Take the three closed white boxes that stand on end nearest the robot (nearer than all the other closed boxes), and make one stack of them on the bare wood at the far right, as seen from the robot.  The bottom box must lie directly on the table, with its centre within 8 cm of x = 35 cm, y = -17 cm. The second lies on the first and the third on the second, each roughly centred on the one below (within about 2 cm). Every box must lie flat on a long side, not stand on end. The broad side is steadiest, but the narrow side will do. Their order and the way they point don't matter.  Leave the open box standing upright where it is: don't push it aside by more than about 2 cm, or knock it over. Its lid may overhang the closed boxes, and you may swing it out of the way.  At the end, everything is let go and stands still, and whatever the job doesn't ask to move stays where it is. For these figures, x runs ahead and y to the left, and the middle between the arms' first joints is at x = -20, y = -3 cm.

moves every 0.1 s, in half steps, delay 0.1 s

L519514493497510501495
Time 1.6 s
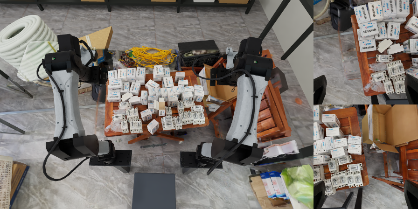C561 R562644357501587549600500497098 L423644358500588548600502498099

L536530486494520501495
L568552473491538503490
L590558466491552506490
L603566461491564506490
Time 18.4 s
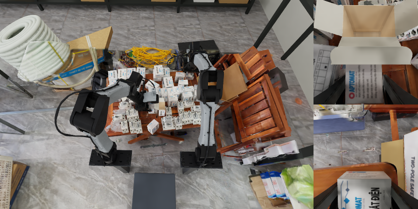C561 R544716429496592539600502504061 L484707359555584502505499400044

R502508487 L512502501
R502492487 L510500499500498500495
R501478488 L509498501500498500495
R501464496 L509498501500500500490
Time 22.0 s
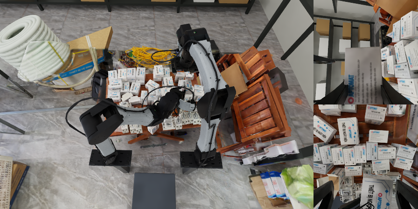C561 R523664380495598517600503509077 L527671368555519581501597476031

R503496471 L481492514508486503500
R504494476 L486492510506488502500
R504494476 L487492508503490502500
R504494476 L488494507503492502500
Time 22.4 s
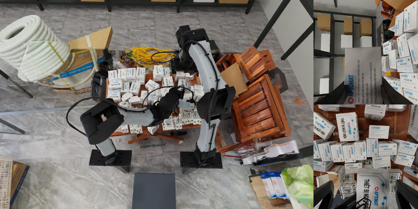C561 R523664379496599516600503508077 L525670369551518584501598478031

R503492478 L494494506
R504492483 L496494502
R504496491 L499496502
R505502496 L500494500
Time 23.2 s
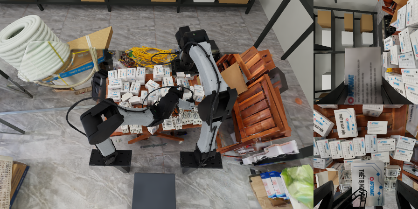C561 R523663376498599516600501507076 L524670369549518585501598479031

L503496499
L503496499
L502496501
L503496499
R502518497497498501495 L503496499
R505534496493498500495 L502496501
R506544499494498501495 L502496501
R507544504 L502496501
R507540507501498503500 L502496501
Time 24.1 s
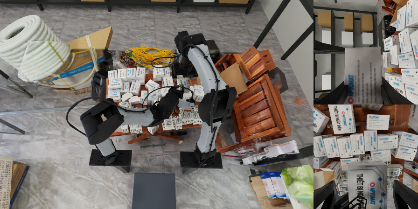C561 R524671375499599512600500507071 L524670369549518585501598479031

R506532506 L502496501
R505514511502498504495 L500496500
R505502511504498505495 L500496500
R502494511506498506490 L500496500
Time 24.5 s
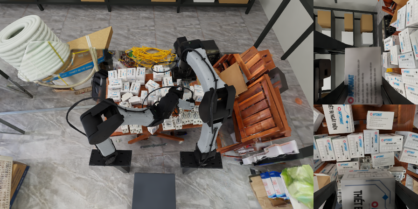C561 R524676376499599511600500507066 L524670369549518585501598479031

R502496511504498505490 L500496500
R503496507504498505490
R500496507504498505490
R498496506504498505490 L500496500501500498518
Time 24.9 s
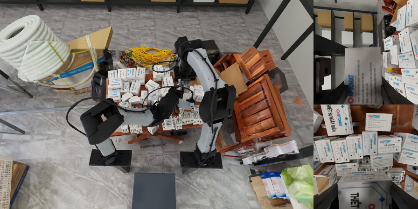C561 R525676376500599512600500507051 L524670369549518585501598479031

R498494506504498505490 L500496500501500498518
R497494505502498504490 L500496500501500498511
R499494502502498504495
R501494503502500504495
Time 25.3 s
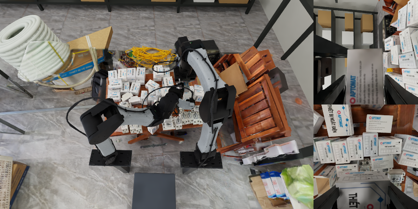C561 R524676377498599512600501508050 L524670369549518585501598479048

R501494503502500501495
R499500526502500501505 L488492475500502500500
R495506550 L476484450498504499500
R505512578504502501500 L466478458491506511500
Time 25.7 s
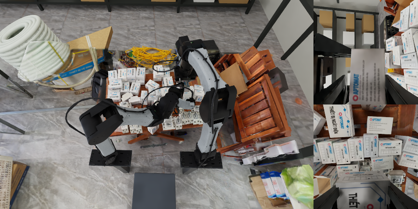C561 R524674380496599516600502508050 L523666367551515585503598480048

R516530590503504499500 L463484480482508524500
R544538604508506498500 L469502496471512536500
R564532617520506499500 L478498504467516538500
R575528629527504499500 L478506497462522539500
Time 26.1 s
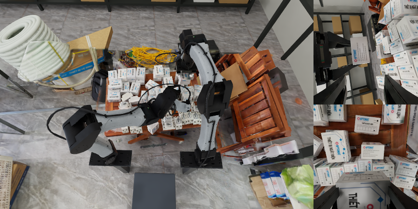C561 R530677396496597524600503504050 L517666364548540578480592465048

R579528634528502497500 L475516488457526539500
R562550626523498498500 L466526472451528537520
R547570613516496498500 L461530462449528533520
R524590586504496498500 L455542448444526530509
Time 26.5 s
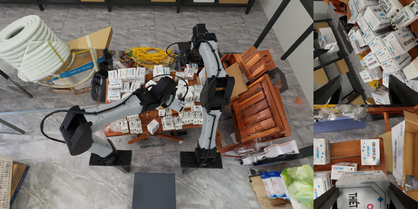C561 R543680417497591542600502502050 L509670361540571558455571445067

R509598573 L449554439439524529500
R501592556493496500500 L442568428433522528500
R499584548493496500500 L441576419428520524500
R499558531 L439578408426516520500
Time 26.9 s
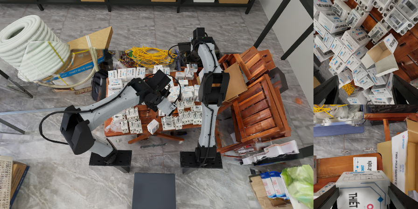C561 R544693426497591540600502504050 L496679350528592527440539430067

R499536519 L440576402425512515500
R500520514 L451562407434512509500
R500518514 L457558409438512507500
R499522512 L475546433453510505500
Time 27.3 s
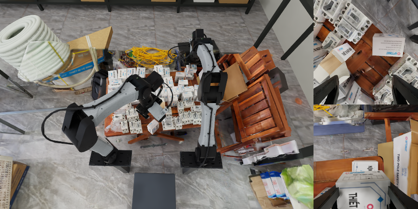C561 R544695427497592540600501505050 L487686337522597496435511425067

R499524512 L487536458470506502500
R500522507 L492528473480504501500
R501518503 L490526476482502505500
R501506503 L490526479485502504500
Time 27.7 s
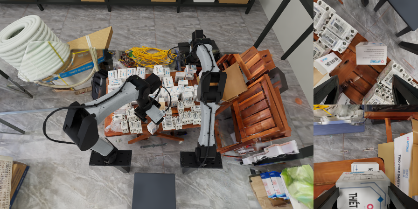C561 R544698428497592539600502505050 L487688334523597489433507426067

L489526481485502504500
L489522483487502506500
L495512489492500504500
L497506493
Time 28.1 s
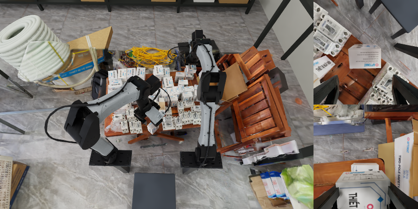C561 R544697429497592539600502505050 L486691332521596483433501426067

hold
hold
hold
hold
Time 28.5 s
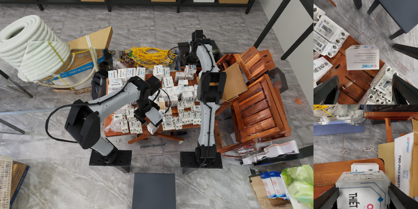C561 R544697429497592539600502505050 L485691332521596482433501426067

R500520500496500499500 L504524493503504507500
R501540503490500501500 L507550486504506512500
R501550496487500501500 L507564490507504514500
R501550484486500500500 L504564501510500514500
R499538483488500499500 L500554507511498512500
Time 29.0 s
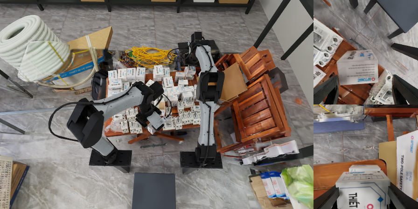C561 R544704429497593535600502505050 L487700329516597482431498428067

R499534483491500499500 L500548507509496508500
R500534486493500500500 L499532509508496506500
R499530487494500498500 L502516511508498503500
R499520487496500499514 L502508511508498503500
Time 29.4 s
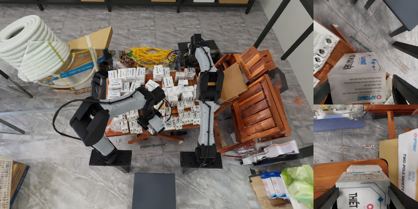C561 R544706429497594535600502505050 L487705329515598484431499427067

R499518487496500499509 L503506509507498504500
R500508486 L500506507507500504495
R499494487 L502506508507500504495
R499480487498500499500 L501504510505500503490
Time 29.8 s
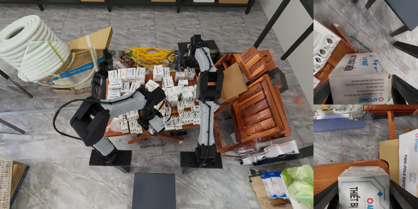C561 R544707429497594534600502504060 L487706330515598485432499427063

R500464493 L499504509505500503490
R499454494504500501500 L500502507505500503490
R499444497507500500500 L501500506503500502490
R498442492507500500500 L504478508506500499490
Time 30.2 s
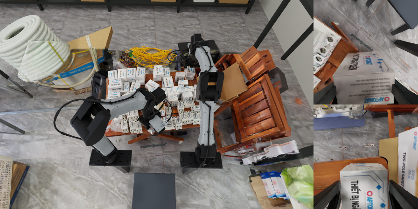C561 R544705428497594534600502504060 L488706330514598486432499427051

R498430492507500500500 L508456513505500496490
R499416487510500499500 L513426516506500494495
R499406487514500500500 L519400518508500491495
R498398477514500500500 L524366521512500486495
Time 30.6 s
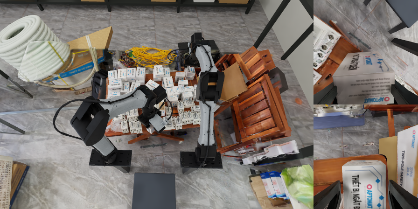C561 R544701428497594535600502504060 L487700331511598485432497427051

R498398467514500500500 L524342521513500484505
R496402459514502500500 L535336531516494480500
R494408455514504500500 L542344538518486476500
R490414450512510501518 L553396550518474473500
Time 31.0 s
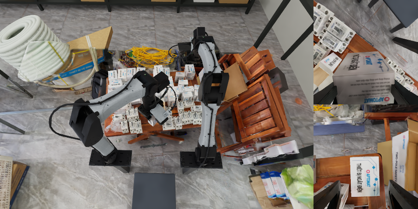C561 R544688424496591541600502505060 L491676335516598491433505426051

R488418446509518501518 L562446558515464474500
R485430444507526500509 L576484570513456470500
R480440441503530499500 L587492582516450465500
R480450436499534497500 L584490583517446461500
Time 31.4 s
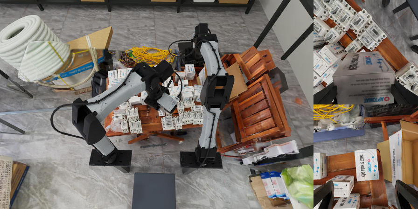C561 R542678419498589545600504496077 L503670347533594508451525417051

R486452435499538497500 L575496574512446460500
R490452436499542497500 L564508562508446460500
R493450438502542497500 L558516558503448459500
R493450438502542497500 L547518548500450457500
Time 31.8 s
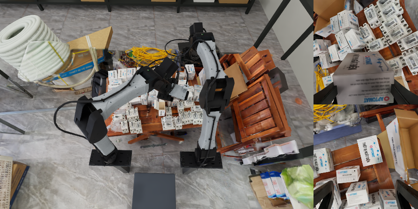C561 R539673411505590542598504480077 L517670361551580530483544412051

R493448438502542497500 L542518545499452451500
R493448438503544495500 L538518537496456449500
R495442443508544496500 L535512533495458446500
R494432448512544496500 L529508529495460443500
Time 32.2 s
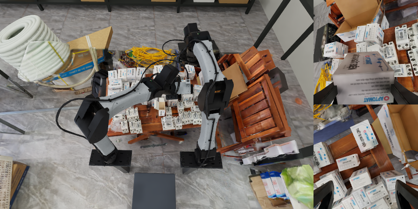C561 R537671403514593535593501462077 L525673369565561546516548414051

R496424449514544497500 L524512526493462442500
R497424447514542497500 L512522518490466443500
R495430446514542497500 L504526512487470443500
R498442438508542498500 L494524506487474441500
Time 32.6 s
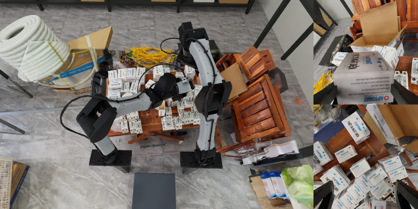C561 R534665395521593531584500446077 L529674373573535559546539420051

R499450430506540499500 L490520501485476440500
R501464426503534502500 L488518497485480440500
R504474426499528504500 L491516496485482440500
R506488427496520507500 L488496499488486442500
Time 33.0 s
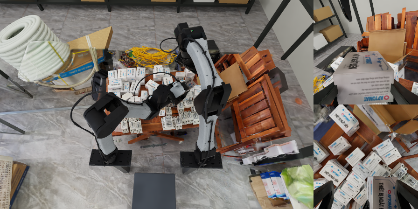C561 R534661386524594526574500433077 L529676373575509566564518425051

R501500433493514507500 L486478503492486444500
R495506446492508509500 L489476505494490462500
R493504457494504508500 L492488504493494481500
R496498466497502505500 L495496504496496492500
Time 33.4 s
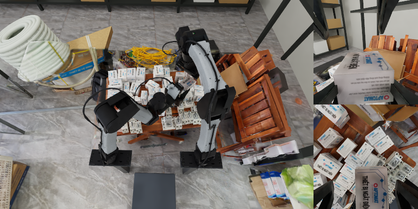C561 R533663380521596519570499429077 L528674372572494569569501428051

R499492473 L495494504
R500488478 L496492502
R502488479 L496492502
R504488479 L497494501
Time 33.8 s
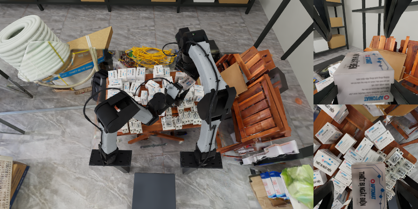C561 R532664379519596519570500429077 L527674373571494570570499429051

R504488479 L499494502
R502490482 L500496500
R502494489
R501500496
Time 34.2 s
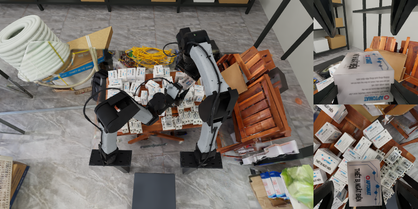C561 R533662377519596520570501428077 L527674373571493570570499429051

R501504498
R503504499
R503502499
hold
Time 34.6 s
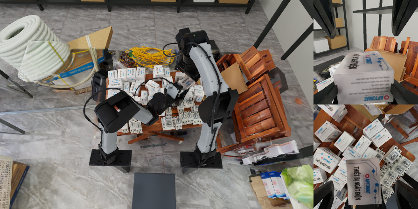C561 R533662377519596520570501428077 L527674373571493570570499429051

hold
hold
hold
hold
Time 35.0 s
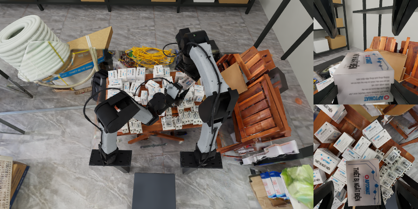C561 R533662377520596520570500428077 L527674373571493570570499429051

R503518499497500501495
R505534496496498499495
R506548499497496501495
R508544503501494503500
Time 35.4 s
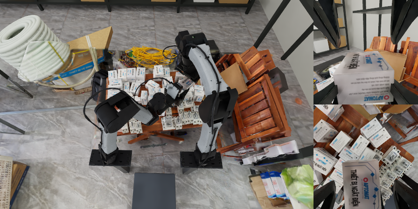C561 R533669376520596517570498429071 L527674373571493570570499429051

R509536504503494502500
R507530504503492502500
R506518506503494502495
R504506508503494502495
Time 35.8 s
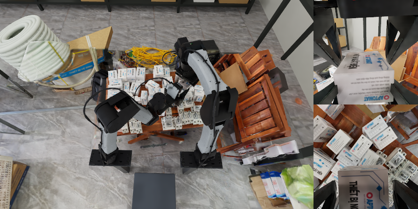C561 R533674377520596519572499431068 L527674373571493570570499429051

R504498508502496504490
R506498506502498504490
R506498506502498504490
R504498505502498504490
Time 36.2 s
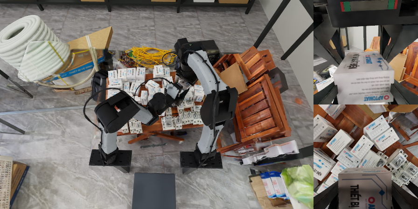C561 R533675378520596519573499431053 L527674373571493570571499429051

R505498503502498504490 L500498500500500500518
R504498505502498504490 L501498498500502500518
R505498503502498504495 L501500498500502500510
R502496501502498504495
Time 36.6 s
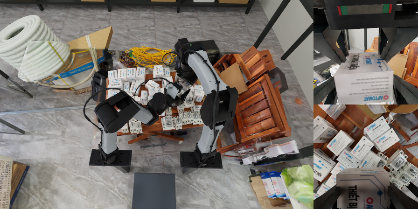C561 R534675378519596520573499432050 L527673373570493571571499429067

R500496500502498504495
R498494499502500504505
R518500517 L477502480499500502500
R534504535500504500500 L456506461498500503500
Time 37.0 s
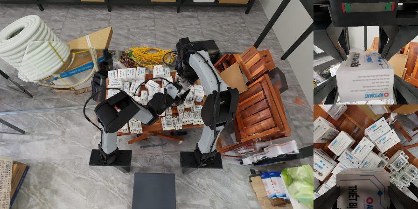C561 R534674378518596521573501432050 L526674373570493571571499429067

R542508559501494498500 L420474454497500505500
R538512580504482498500 L398438458496498502500
R525522596506462494500 L389420464495498504500
R516526602507446493500 L385426474492498509500
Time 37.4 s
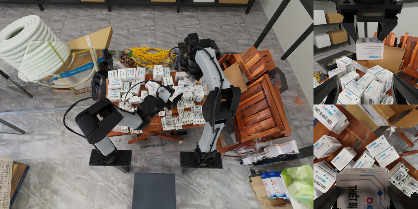C561 R542675391516595528578505437050 L509666364569501572572499431067

R508522611508432491500 L404478472481502518500
R505520614509424489500 L424514466473508525500
R505524619511420488500 L461526476481510518500
R504528620511418488500 L486512488493508507500
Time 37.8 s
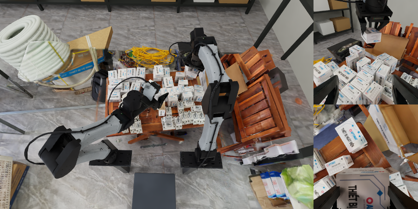C561 R544676406510591540593506463050 L496666360568518571572498431067

R497548616505424489500 L501502496499506502500
R491566610501434491500 L498506499
R485576587496450495500 L497504501
R482576567497464498500 L496504502
